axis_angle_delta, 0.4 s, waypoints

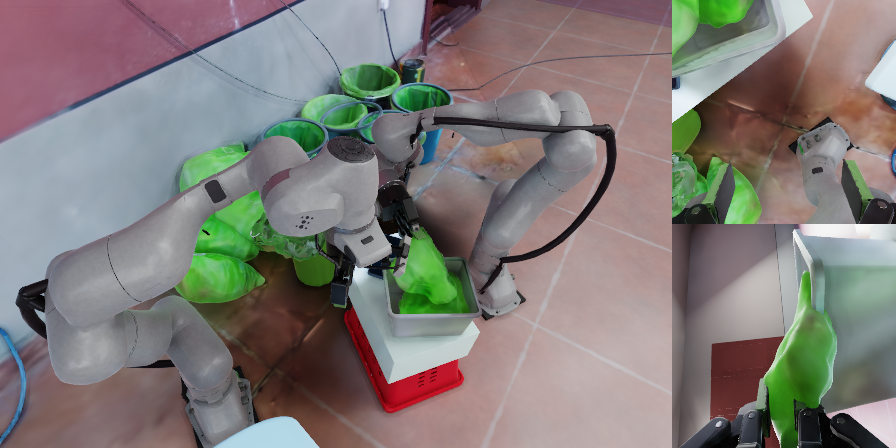R -72 -89 486, -99 16 0, -1 -7 -100, 21. L -143 142 531, 0 0 -100, -78 63 0, 88. Camera -581 374 1236, 62 -30 -72, -44 -90 0

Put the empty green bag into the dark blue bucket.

right position: 0.2 -0.3 12.6; rotation: 0.67 0.44 0.60 0.7; gripper: 0.0
left position: 0.0 0.0 0.0; rotation: -0.77 0.30 -0.56 0.1
